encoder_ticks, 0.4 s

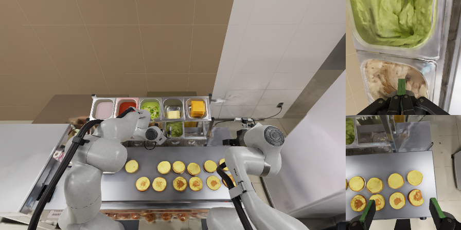R joints -4 -64 -8 -160 -2 125 -5, 346 -368 397, 49 1 -87, -2 -100 -2, 90. L joints -22 22 7 -119 91 172 -13, 636 76 138, 65 -1 -76, -76 0 -65, 0. Camera -124 -35 1116, 69 -1 -72, -1 -100 0
2000,1323,1960,228,2026,3474,1987,90,1793,2298,2122,696,3079,4002,1905,0

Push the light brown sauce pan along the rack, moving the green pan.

2000,1323,1960,228,2026,3474,1987,90,1801,2342,2122,743,3064,4010,1922,0
